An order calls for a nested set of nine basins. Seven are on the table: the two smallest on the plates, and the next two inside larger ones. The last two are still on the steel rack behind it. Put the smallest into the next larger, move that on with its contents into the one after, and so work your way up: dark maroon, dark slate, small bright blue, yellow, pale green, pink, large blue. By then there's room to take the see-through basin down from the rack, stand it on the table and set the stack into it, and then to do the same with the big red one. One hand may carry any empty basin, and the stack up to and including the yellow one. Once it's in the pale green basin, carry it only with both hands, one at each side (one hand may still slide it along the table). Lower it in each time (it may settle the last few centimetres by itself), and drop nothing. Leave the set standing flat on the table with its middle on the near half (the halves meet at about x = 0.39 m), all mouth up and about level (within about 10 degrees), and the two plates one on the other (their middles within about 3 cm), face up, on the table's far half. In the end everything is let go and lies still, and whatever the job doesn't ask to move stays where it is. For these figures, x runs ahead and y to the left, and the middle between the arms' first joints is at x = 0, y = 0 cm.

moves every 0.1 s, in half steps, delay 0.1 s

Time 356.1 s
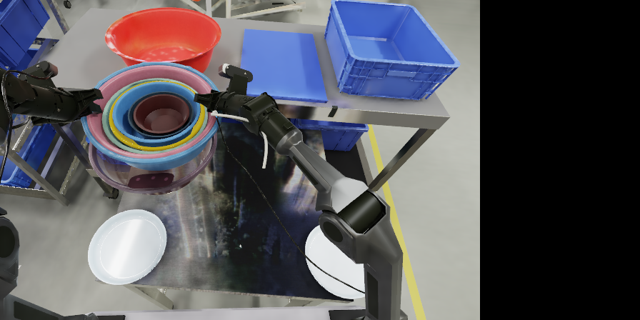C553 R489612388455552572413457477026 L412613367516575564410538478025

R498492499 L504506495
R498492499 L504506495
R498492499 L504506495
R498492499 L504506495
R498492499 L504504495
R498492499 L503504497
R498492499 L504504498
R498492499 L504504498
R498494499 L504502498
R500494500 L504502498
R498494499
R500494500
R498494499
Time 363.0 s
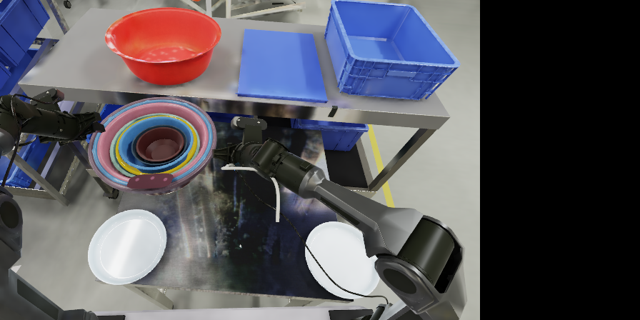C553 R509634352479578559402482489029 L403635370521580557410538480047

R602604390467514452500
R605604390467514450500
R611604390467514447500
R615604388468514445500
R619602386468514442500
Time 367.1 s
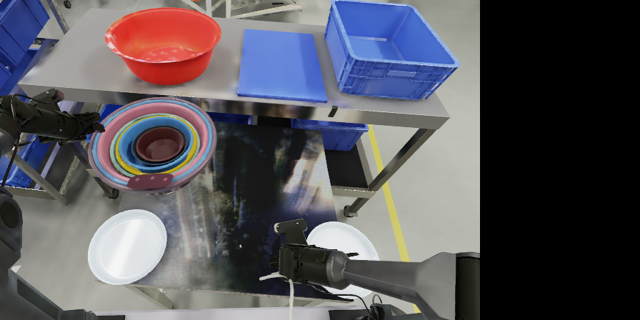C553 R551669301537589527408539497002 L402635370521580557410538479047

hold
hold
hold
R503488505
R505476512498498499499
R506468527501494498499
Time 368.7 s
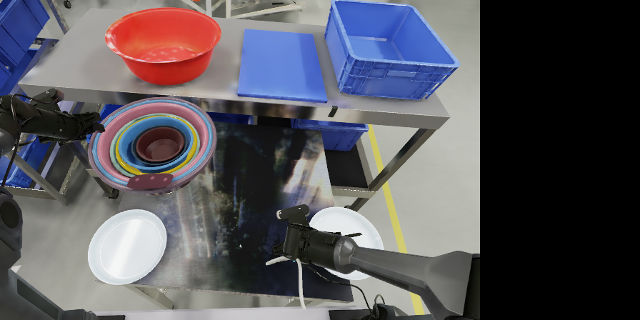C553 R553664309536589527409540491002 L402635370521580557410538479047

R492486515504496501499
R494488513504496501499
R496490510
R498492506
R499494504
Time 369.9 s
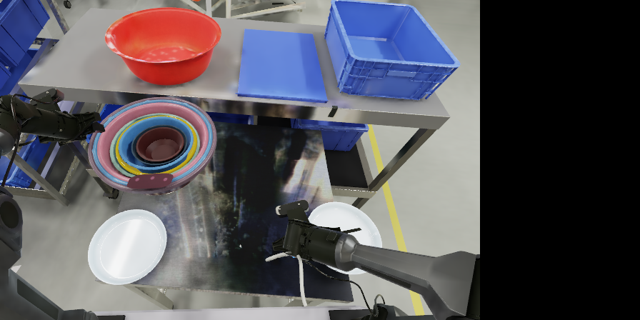C553 R553662313535589530409539490002 L402635370521580557410538479047

R486498594503480503499
R482500605503472505499
R479500609503468505499
R476500609503466505499
R473498609506466505499
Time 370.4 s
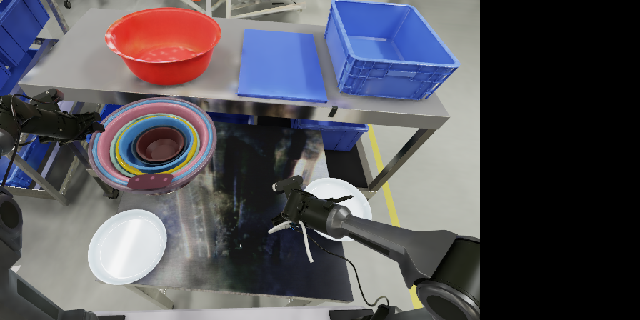C553 R551662335529589535411539475002 L402635370521580557410538479047

R472496611506466505499
R470492612508464507499
R469488614508464507499
R469486614508464509499
R465484616509464511499
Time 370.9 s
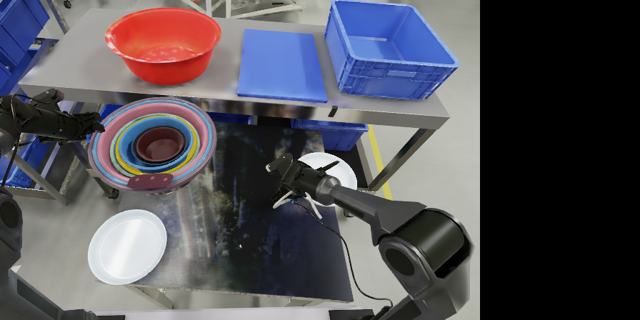C553 R550663353524589539419540457002 L402635370521580557410538479047

R465480616509464511499
R464478610511466512499
R464474604512468513499
R467482586515474513499
R468488570517480515499
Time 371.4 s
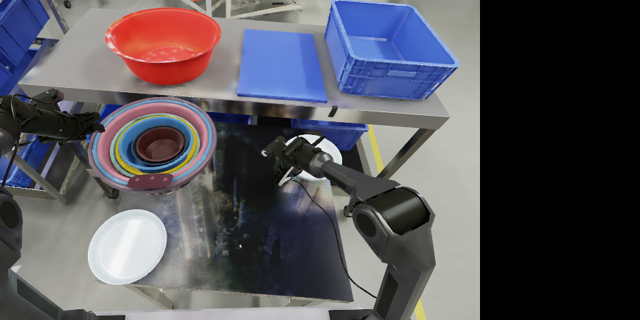C553 R548667371517591538430538440002 L402635370521580557410538479047

R469492550518488516499
R470496537518494516499
R472492526517496515499
R473488519512498513499
R474488514512498513499
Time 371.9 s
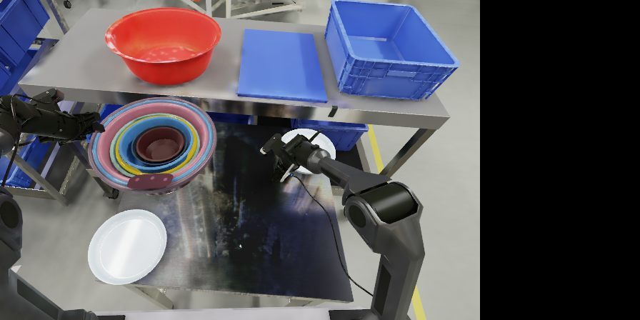C553 R547669376514590542432540438002 L402635370521580557410538479047

R475488513509498514499
R475488513509498514499
R475486513509498514499
R478488510508498512499
R482488508508498509499
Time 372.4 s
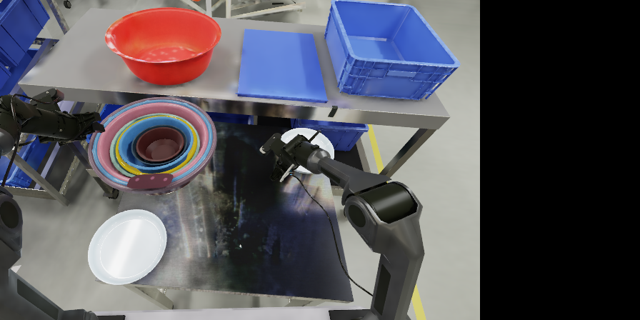C553 R546669376511589544431539439002 L402635370521580557410538479047

R488488505506500505499
R492490503505500504499
R495490503
R497490503
R497492503
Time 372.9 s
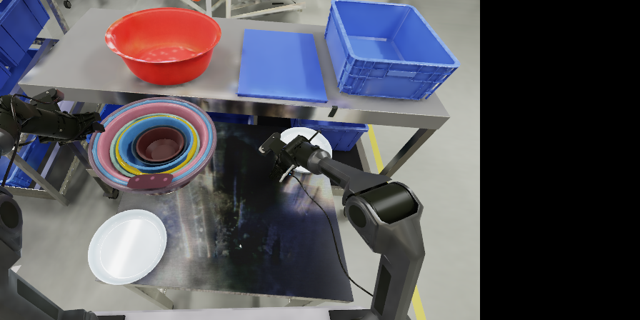C553 R545669377509589545431538439002 L402635370521580557410538479047

R500492503
R500492503
R500494503
R500494503
R500494503
R502494501
R499496502
R500496503
R502496501
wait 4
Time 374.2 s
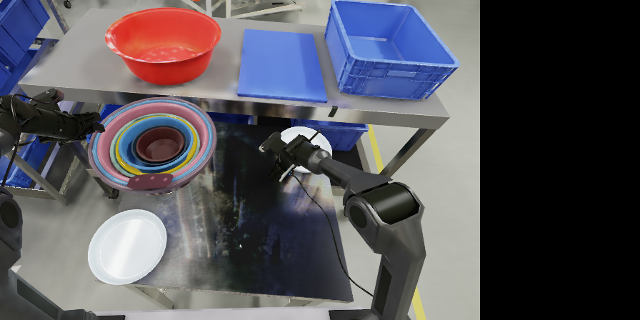C553 R545668377509589546430538440002 L402635370521580557410538479047

hold
R500500500500500500517
R500500500500500500517
R500500500500500500511
hold
hold
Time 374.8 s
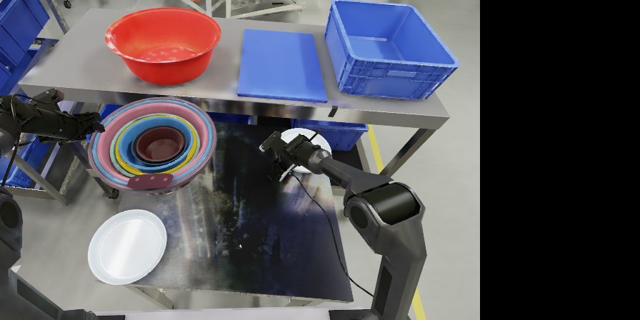C553 R545668377509588546430538440017 L402635370521580557410538479047

hold
R494480492
R486456485
R464446465493506505500
R441448448489510512500
R416470426483516520500
R402490411479522524500
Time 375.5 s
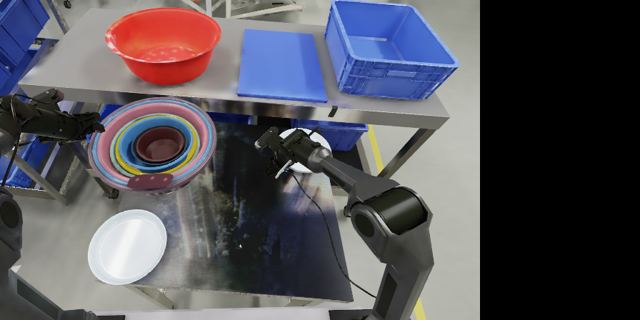C553 R535659369505591542425531441017 L402635370521580557410538479047

R395502405476526524500
R393506403475526526505
R393504403475526526506
R393502403473526527500
R393502403472526526500
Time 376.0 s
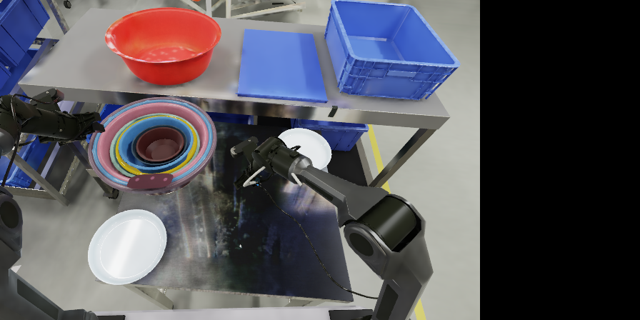C553 R515658353496595530414512450023 L402635370521580557410538479047

R393502403472526526500
R392504402472526526500
R392508399470526525500
R393512398469526523500
R394514396467526522500
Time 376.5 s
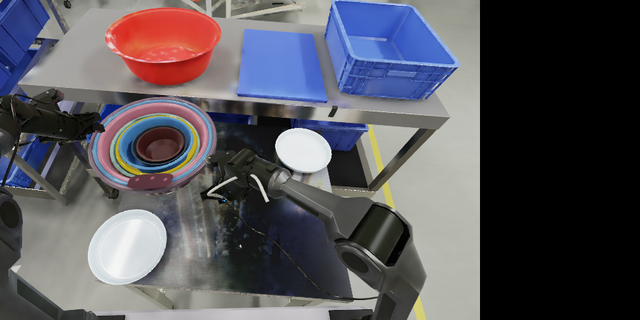C553 R493657335481597518407488465023 L402635370521580557410538479047

R391514396467526522500
R391512396468526525500
R387510401468524525500
R382508407469524526500
R392506423472522523500
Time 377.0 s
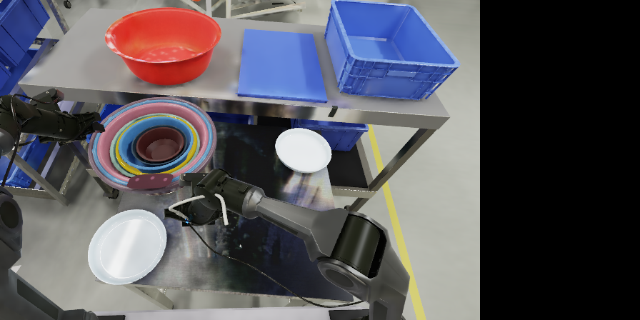C553 R471658317468595506406469484023 L402635370521580557410538479047

R404508434473520522500
R438506459480514514500
R467502477488508508500
R485500487492504503500
R489498491495504503500
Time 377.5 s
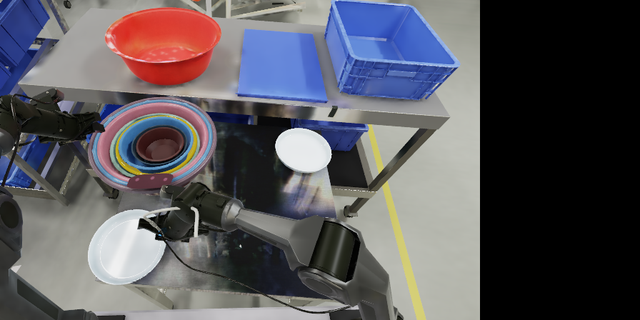C553 R461660311461592501408462495023 L402635370521580557410538479047

R491500489495502503500
R491500489495502503500
R492500491495500503500
R494500492
R495498496
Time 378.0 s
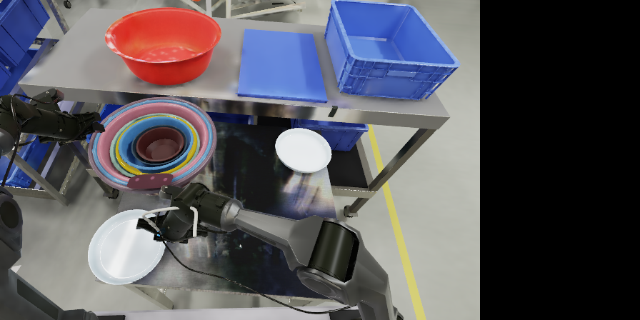C553 R460660309460592499408460497023 L402635370521580557410538479047

hold
hold
hold
hold
R500514500
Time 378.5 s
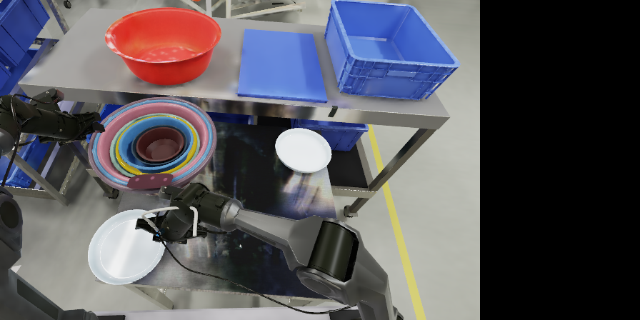C553 R459660309460592499408460497023 L402635370521580557410538479047

R499528502
R494542500
R493552499
R494546498
R495538496
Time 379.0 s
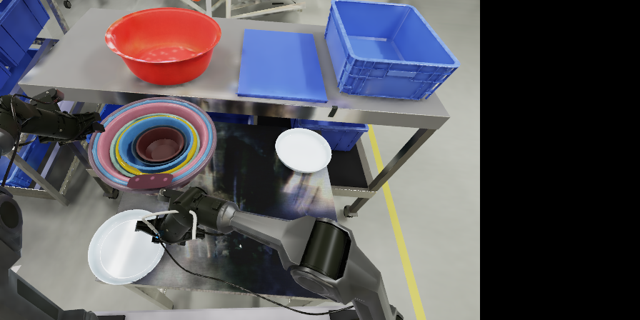C553 R457666310459591499409459496023 L402635370521580557410538479047

R498522496
R503512497
R504506498
R504504498
R504504498
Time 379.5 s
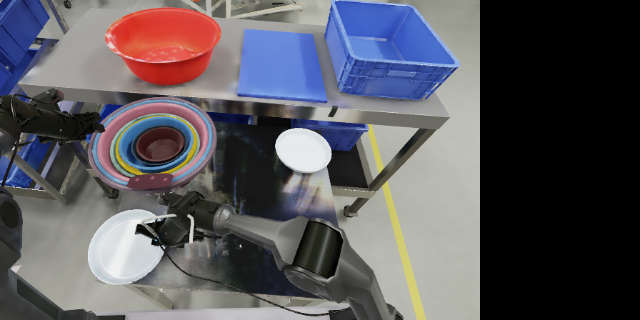C553 R457668310459591499409459496023 L402635370521580557410538479047

R504504498
R504504498500502497477
R504502498500502497477
R504502498498502499491
R504502498
hold
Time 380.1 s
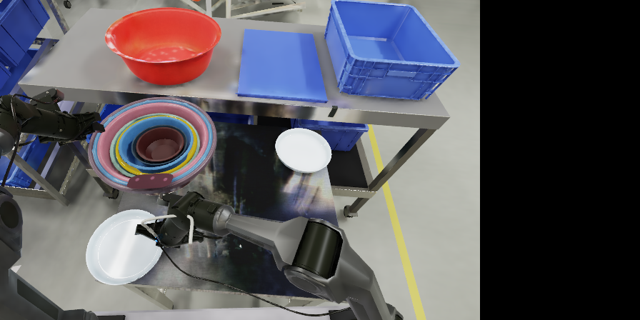C553 R457669309460592499409460497002 L402635370521580557410538479047

hold
R508490497
R515480492500502500499
R528472487500504500499
R534462485502506501499
R533458487503508505499
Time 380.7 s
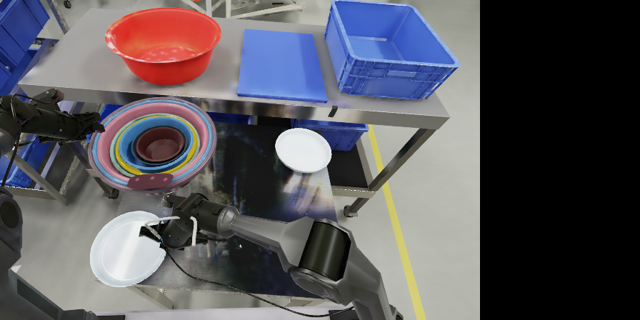C553 R463666306462593498407462500002 L402635370521580557410538479047

R528458490505508507499
R513468498505506507499
R500480503503502505499
R493486505
R492490506
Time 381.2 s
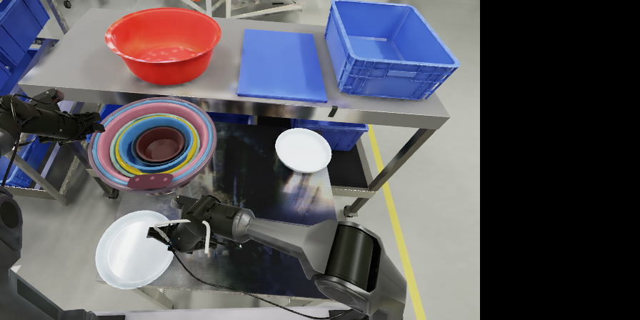C553 R466663305461592500408461502002 L402635370521580557410538479047

R492490506
R492490506
R492490506
R493492505
R493492505
R495492503
R497494503
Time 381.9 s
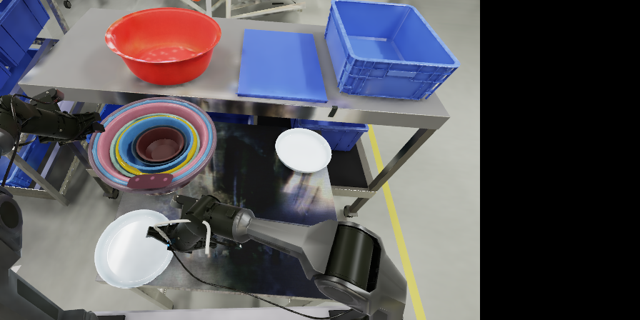C553 R466662305460592501408460502002 L402635370521580557410538479047

R499496502
hold
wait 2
R521484497
R545472492500502500499
R578454484500508500499
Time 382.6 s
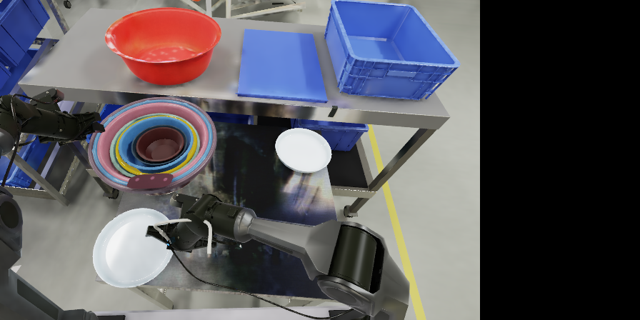C553 R467658305458591502409458501002 L402635370521580557410538479047

R602448481498514499499
R615448487497524497499
R619450495495530496499
R621464508495534493499
R622476519494538492499
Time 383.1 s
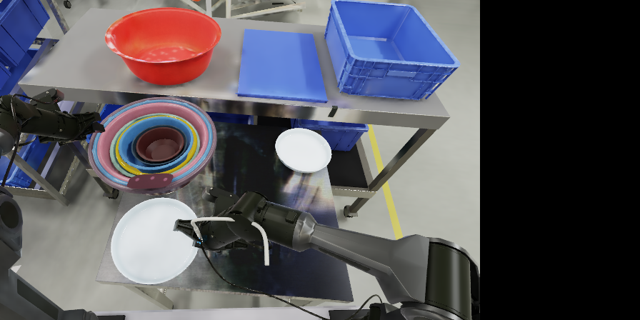C553 R491640303455589510412454515002 L402635370521580557410538479047

R615490532492540491499
R610500541491542489499
R604510552491542489499
R600518559491542489499
R592526565491542489499
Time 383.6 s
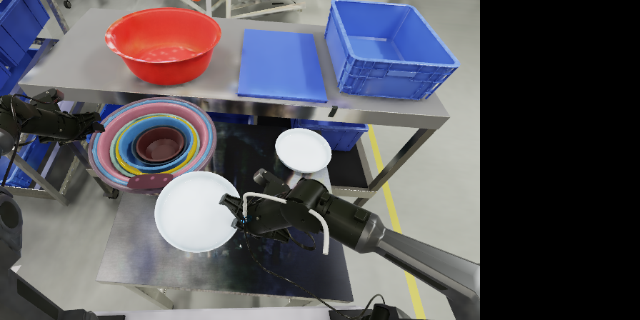C553 R510634312458589521420454537002 L402635370521580557410538479047

R588532570489540491499
R583538573489540491499
R581542574489540491499
R577544573489540491499
R576548577488542492499
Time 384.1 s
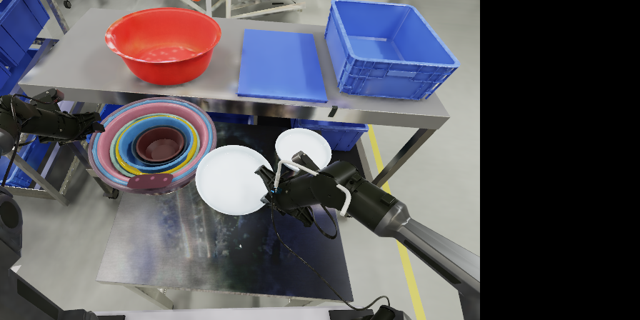C553 R529634327467589531435455561002 L402635370521580557410538479047

R573550580490542494499
R571550586491542495499
R571550586493542496499
R571554586493542496499
R572556585493544496499
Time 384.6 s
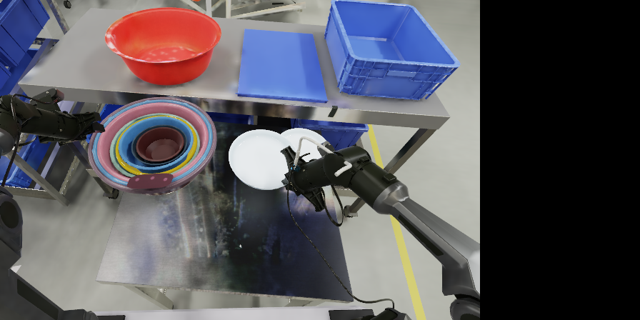C553 R542638341476590537452456576002 L402635370521580557410538479047

R573560583494544498499
R573564580494544498499
R574568579494544498499
R573574578494542498499
R571578576494540498499
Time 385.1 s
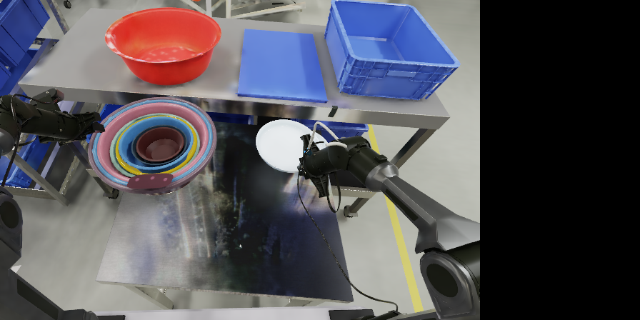C553 R558648358489590541480457588002 L402635370521580557410538479047

R561576564494534498499
R550570552494526498499
R532550531497516497499
R518534516497508497499
R510522506
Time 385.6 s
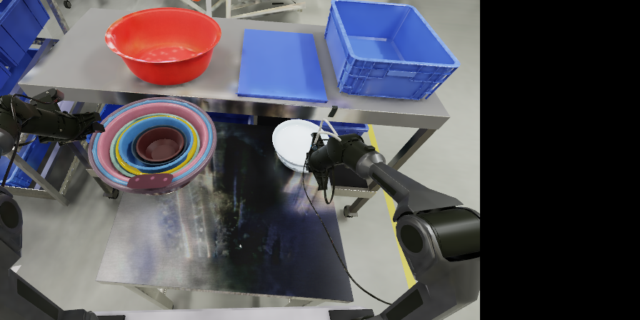C553 R564656365494591542493458590002 L402635370521580557410538479047

R510520504
R511520502
R510520501
R507516501
R504510501
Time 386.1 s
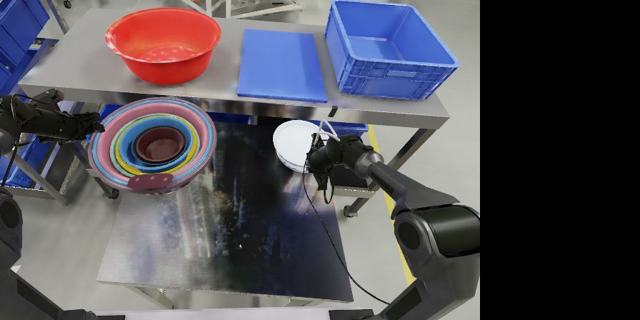C553 R565658365495591540493459591002 L402635370521580557410538479047

R504504501
hold
hold
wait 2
R503512508
R508524515500504500499
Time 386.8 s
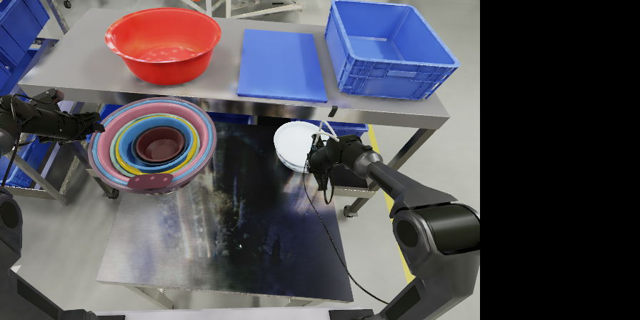C553 R566659366496591540493460591002 L402635370521580557410538479047

R511532521500506500499
R514534520500508500499
R510530516
R508524512
R503514505
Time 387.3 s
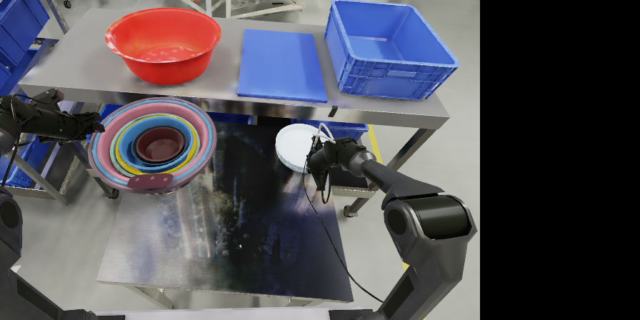C553 R568666369498592540496460592002 L402635370521580557410538479047

R503504503
hold
hold
hold
R501500498500500500517 L511488512502494494500
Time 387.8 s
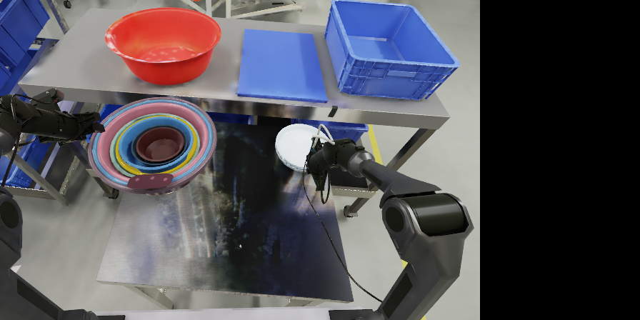C553 R568666370498591540496460591002 L402635370521580557410538479047

R501500498500500500517 L523476525506488487500
R501480487499500502511 L534466543510480477500
R500458476 L549462556512474468500
R516430464500506500500 L555462565513470464500
R533416454503510500500 L557464569515470462500
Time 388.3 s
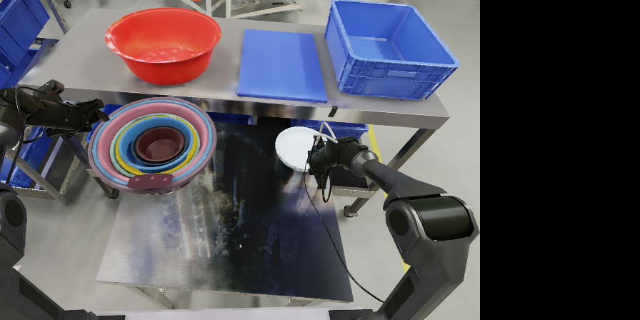C553 R569660369497590543497457590018 L409629377523574564420551470047

R560420441507518501500 L555464570515470462505
R578432430510524501500 L554464569516468464505
R587442425510526501500 L552462568517468462500
R588444428511528499500 L552460568517468462500
R588444431514528499500 L550456568517470462500
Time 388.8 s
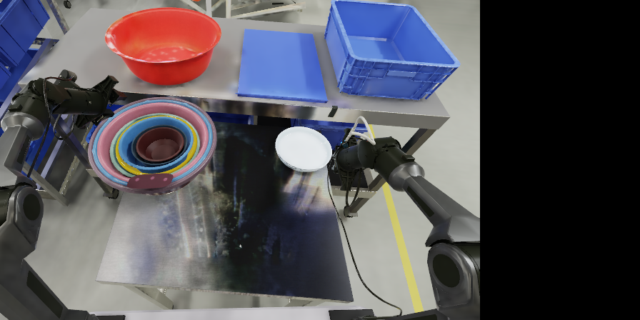C553 R584641357504584553512447584018 L421623390525562574443571460051

R586448429514528499500 L550454568519470463500
R588452428514528499500 L548454566520470462500
R586454429514528499500 L547454565522470463500
R583454430514530499500 L545452561522470463500
R582456431514530499500 L542448561523470465500
